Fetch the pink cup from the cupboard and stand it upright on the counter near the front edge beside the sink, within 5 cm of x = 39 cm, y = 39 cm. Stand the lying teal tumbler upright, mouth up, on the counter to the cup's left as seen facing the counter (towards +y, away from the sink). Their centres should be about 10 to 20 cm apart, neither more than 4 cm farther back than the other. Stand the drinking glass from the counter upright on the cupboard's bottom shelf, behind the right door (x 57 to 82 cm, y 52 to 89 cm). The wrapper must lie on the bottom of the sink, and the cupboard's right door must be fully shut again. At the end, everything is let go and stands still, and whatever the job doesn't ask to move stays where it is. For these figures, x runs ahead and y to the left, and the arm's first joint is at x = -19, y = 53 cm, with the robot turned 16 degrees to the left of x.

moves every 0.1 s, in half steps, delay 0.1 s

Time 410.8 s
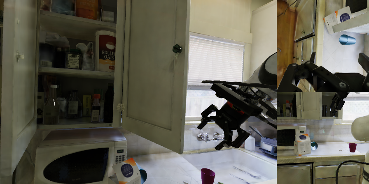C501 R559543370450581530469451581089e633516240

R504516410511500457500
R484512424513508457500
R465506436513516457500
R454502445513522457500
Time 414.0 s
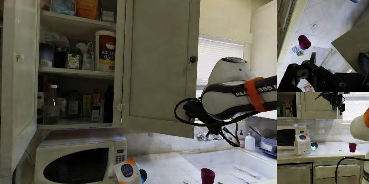C501 R569545410498579561433454558089e604499257

R526502615507480491500
R521498619507480491500
R515496620507480491500
R513496624507480491500
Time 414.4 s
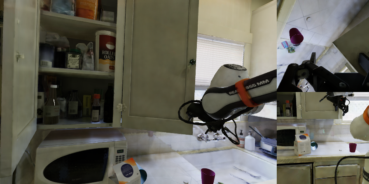C501 R573546424494577563427453550089e605492268

R508496626507480491500
R502496627507480491500
R498496629507478493500
R496496628507478493500
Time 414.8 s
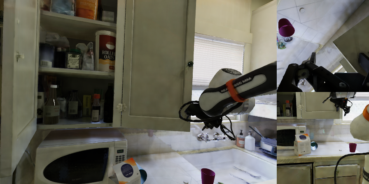C501 R576546438490575565422453542089e607486283

R492496630509478493500
R486496629509478493500
R481496621509478493500
R479496596507482495500
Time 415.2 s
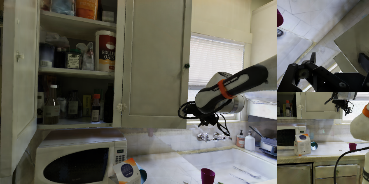C501 R576546453485574566418453534089e609483298

R477494586507484495500
R476492574507486495500
R476492568507488495500
R479492560507488495500
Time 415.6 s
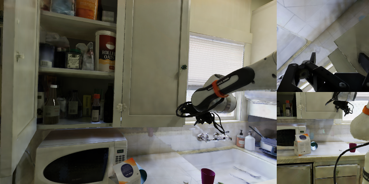C501 R575546463482573566416454528089e611483309

R482492554507490495500
R485492549507490495500
R485492545506492497500
R485492543506492497500
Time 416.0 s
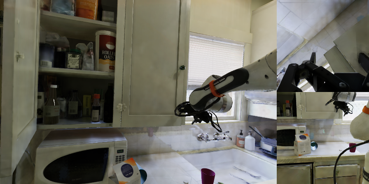C501 R573546468480572566415454525089e611483314

R485494541506492497500
R486494539506492497500
R488494533504494496500
R489494527504494496500
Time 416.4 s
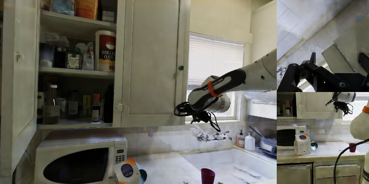C501 R573546471479572566414454523089e611483317

R489492523504496496500
R490492519504496496500
R490492517504496498500
R490492517504496496500
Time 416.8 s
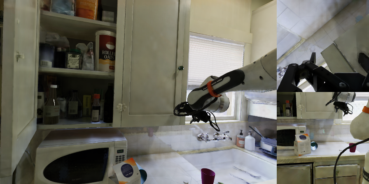C501 R573546472479572566414454522089e611484318

R492494515
R495498513
R497500508
R500500504
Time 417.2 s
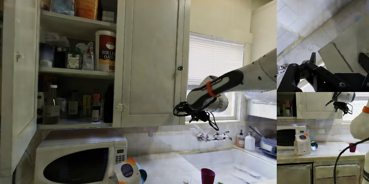C501 R572545474479571567413455520089e611484319

R500500504
R498500504
R498500504
R498500504
R498500504
R498500504
R498500504
R498500504
R498500504
R507510477
R515520451
R518534426
R523542400498498502500
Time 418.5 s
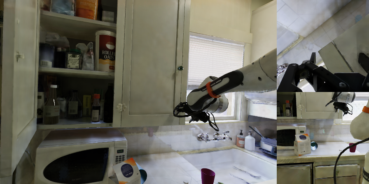C501 R572546473479571568413455519089e611484319

R506548390496494500500
R490550390494490497500
R468552406492486497500
R454556423490484497500
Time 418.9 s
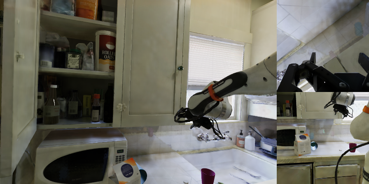C501 R570554463476572565412455517089e611483314

R446556438490484497500
R441556449490482497500
R436560457490482497500
R434562463490482499500
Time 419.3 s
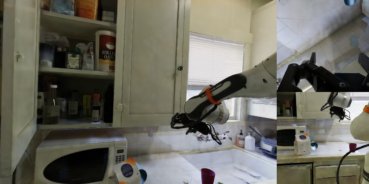C501 R560561457472575560410458510089e611483313

R431562466488480499500
R429560470490480499500
R426556474490480499500
R424554476490480499500
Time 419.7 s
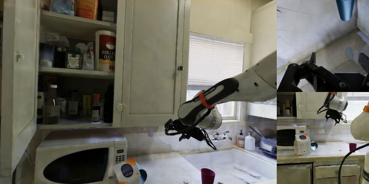C501 R549571453468578553408460503089e609484318

R422552477490480499500
R422552477488480499500
R424552478488480499500
R424554478488480497500
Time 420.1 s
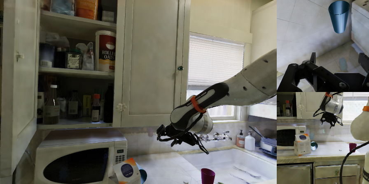C501 R536579450464581546408461496089e607486325

R424554476488480497500
R424554476488478497500
R426556476486478496500
R428556478487478495500
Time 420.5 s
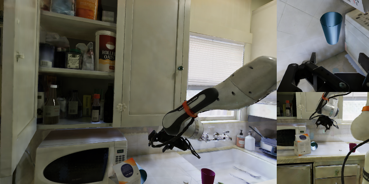C501 R524587448460583540409461489089e603489333

R433560483487476495500
R435564487487476495500
R459546491489482495500
R470546499490484497500
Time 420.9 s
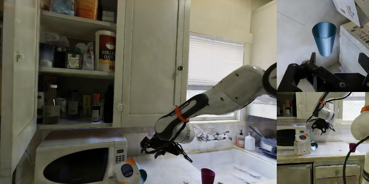C501 R513597446458585531409462482089e600493341

R480544502490484497500
R484544502490484497500
R490530499490488497500
R494524499492490497500
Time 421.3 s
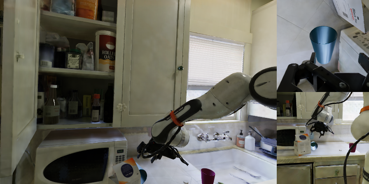C501 R509605448457586527410462477089e598497348

R498518498492490497500
R500516496492490497500
R503514494492490497500
R505512494494492497500
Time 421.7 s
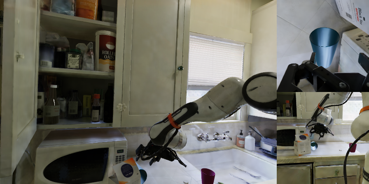C501 R508609449457587524411463475089e597501352

R505510494494492497500
R505508494494492497500
R505508494494492497500
R505504492494492497500
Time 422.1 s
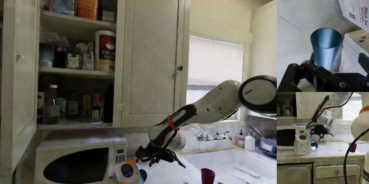C501 R507612450457587523411463474089e596503354

R507498489494494497500
R507494487494494499500
R508490485494496499500
R508488485494496499500
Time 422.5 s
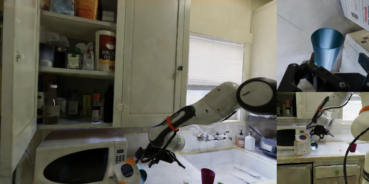C501 R507614451457587522411463473089e596504356

R508488483494496499500
R508488485496496500500
R507490489
R507490491
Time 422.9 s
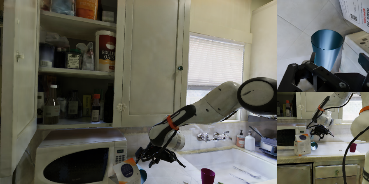C501 R507613451456588520412462472089e597504356

R505492490
R503496490
R503500492
R505502492
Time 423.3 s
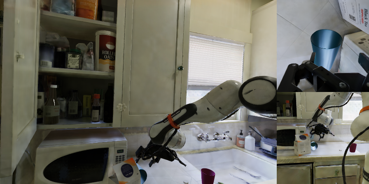C501 R508612450457588519412463471089e597503355

R502502496
hold
hold
hold
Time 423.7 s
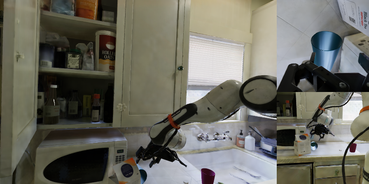C501 R508612449457588519412463472089e597502355

hold
R496516522
R489532543500498500500
R485548561
R478564576
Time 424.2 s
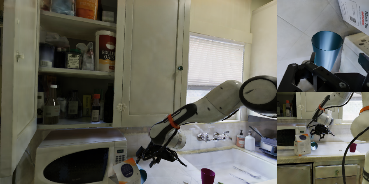C501 R508613450457588519412462472089e597503356

R467578577500496498500
R460584572
R462568554
R463564544
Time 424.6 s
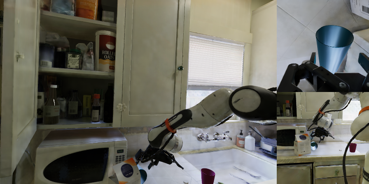C501 R506621457456588518412462472089e595511362

R466558536
R468554533
R472548531
R477544530
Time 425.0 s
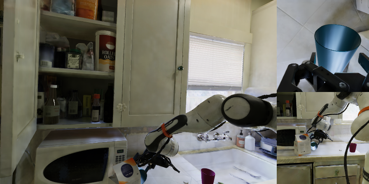C501 R503627460456588517412461471089e592517366

R481540528
R483538526
R483538524
R483536524
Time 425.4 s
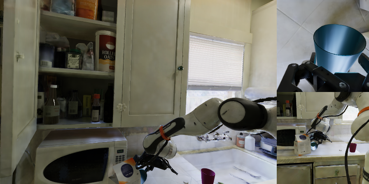C501 R501631461455588517413461471089e591520368

R483536524
R485534525
R487528523
R490524521
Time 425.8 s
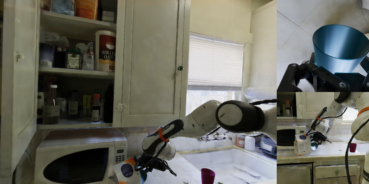C501 R499633461455588516413461471089e590522369

R492520521
R494518519
R494518519
R492518515
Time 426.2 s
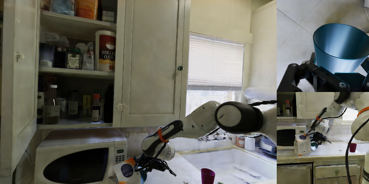C501 R499634462456588517413462470089e589523370

R493514511
R495508506
R498502504
hold
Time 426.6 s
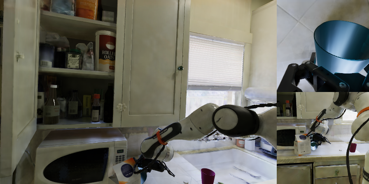C501 R498636464457588518412463470089e588526370

R502500496
R502500496
R502500496
R502500496
R502500496
R502500496
R502500496
R502500496
R502500496500500500460
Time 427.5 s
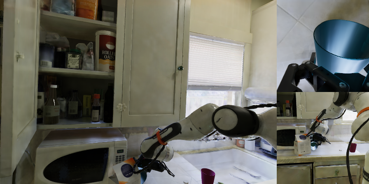C501 R498636464457588518412463470089e587526370

R502500496500500500460
R502500496500500500460
R502500496500500500460
R502500496500500500460
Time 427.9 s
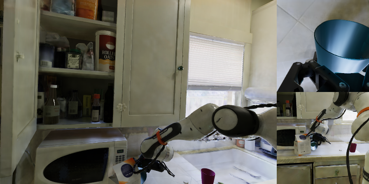C501 R498636464457588518412463470079e587526370

R502500496500500500460
R502500496
R502500496
R502500496
R502500496
R509462473
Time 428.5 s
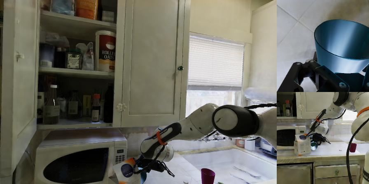C501 R498636464457588518412463470079e588525370

R518424450
R515424455
R512432467
R506452483
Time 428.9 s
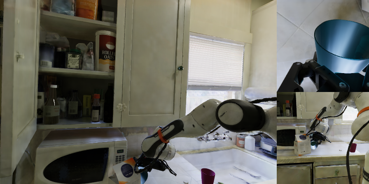C501 R500631460458589518412464470079e589520367

R503472492
R498482498
R494484503
R491484505
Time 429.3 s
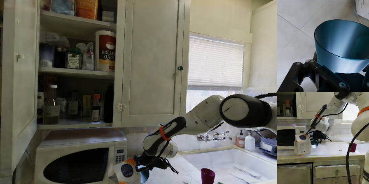C501 R501629457458589518411465470079e590516365

R491484505
R494488503
R496494504
hold
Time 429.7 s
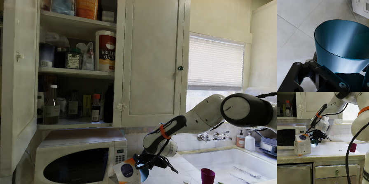C501 R500626458457588518412463471079e591516365

hold
hold
hold
hold
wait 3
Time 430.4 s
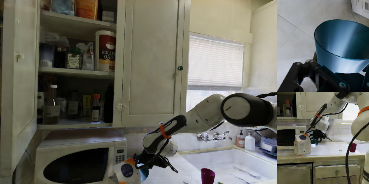C501 R500626458457588519412463471079e591516365

hold
hold
R516490500489510507490
R534476498478520514490
R551462497470528519490
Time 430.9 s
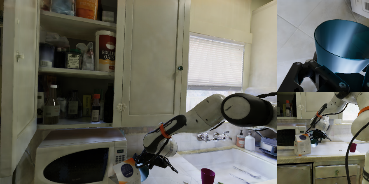C501 R501626458456588517412461474079e592515365

R565452495468532519490
R568444487466534518490
R569444479466534518490
R566446471464536518490
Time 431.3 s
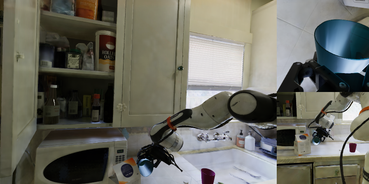C501 R509620460448584511415448494079e599513366

R568448467464538518490
R568450465462538516490
R570452465462538516490
R570452467460540516490
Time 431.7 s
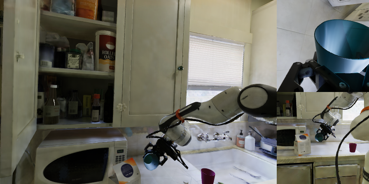C501 R517613460439579507423439518079e607508364

R570452467460540516490
R570460467460540516490
R570466465458540516490
R568478463458540514490
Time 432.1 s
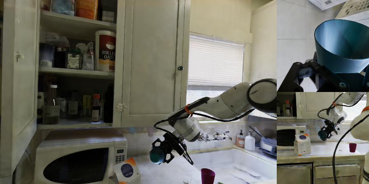C501 R526606459431572505436436542079e612504360

R567488461458540514490
R565502459458540516490
R563512455458540516490
R563520455456538515490
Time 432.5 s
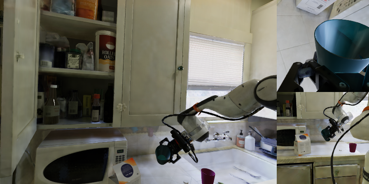C501 R535604457424565506452439563079e617502358

R565524455456538515490
R563522455456538515490
R563522457456540515490
R563520455456540517490
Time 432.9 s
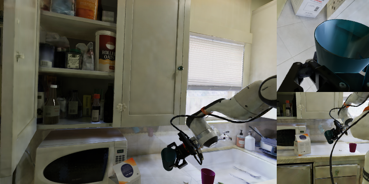C501 R543608454419557508471448580079e621501356

R561520454456538517490
R561520454456538517490
R563520457456538517490
R563520457454538517490
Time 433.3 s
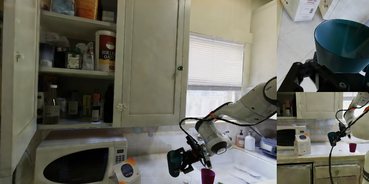C501 R551611452414550514493461592079e625500356

R563520455454538517490
R563520455454538517490
R563520455456536517490
R547512461464526512490
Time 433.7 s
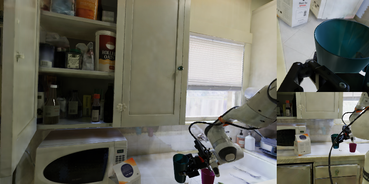C501 R559614449412543522513478597079e629500355

R540516464469522511490
R532518467471518509490
R530522467473518507490
R526520469475514505490
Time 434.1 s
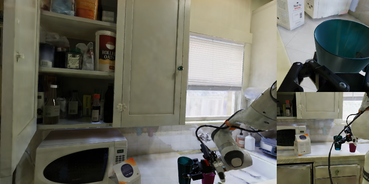C501 R565617447412540526524490596079e631500354

R519522472479510504490
R513522475484506502490
R508524479486504502490
R508528481486504502490
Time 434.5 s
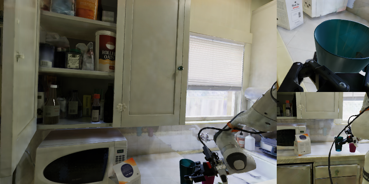C501 R567619446413540528528494596079e632500354

R508530483488504503490
R508526485488504501490
R508522485490502501490
R505516487492502499490
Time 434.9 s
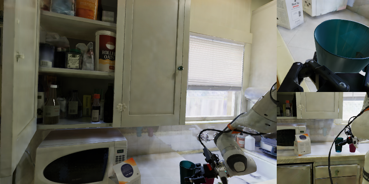C501 R567621445412539528529496596079e632501355

R505514489492502499490
R507512489492502499490
R507512489492502499490
R505512489492502499490
R501510488492502499490
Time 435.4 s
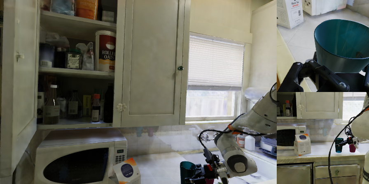C501 R567622445413540528530497596079e633502355

R499506490494500499490
R499502494
hold
hold
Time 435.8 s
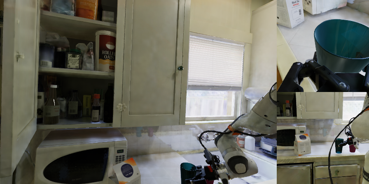C501 R567623444413540528530500595079e632502356

hold
R500498498500500498514
R500498498500498498510
R500498498500500498510
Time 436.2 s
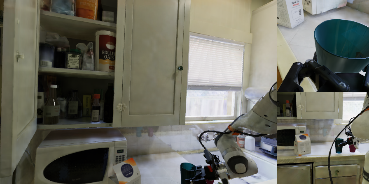C501 R567623444413540528530500595082e632502355

R502498498500500498505
hold
hold
hold
